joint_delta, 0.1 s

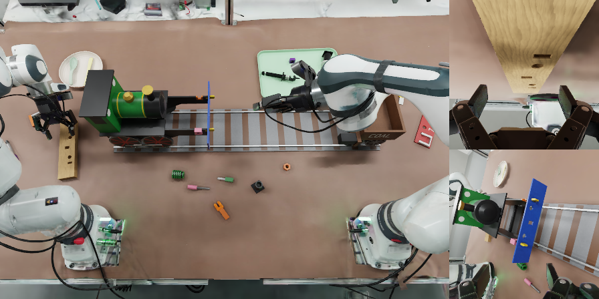R joints 37 -17 11 -148 93 151 -43, 324 -89 294, 11 79 -60, 27 -61 -75, 70. L joints 9 30 11 -118 3 105 9, 335 689 53, -70 -12 -70, 18 -98 -1, 85. Camera -92 21 1039, 35 1 -94, 0 -100 -1

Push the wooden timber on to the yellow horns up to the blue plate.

R500500500500500500500499 L499503499489500513498500
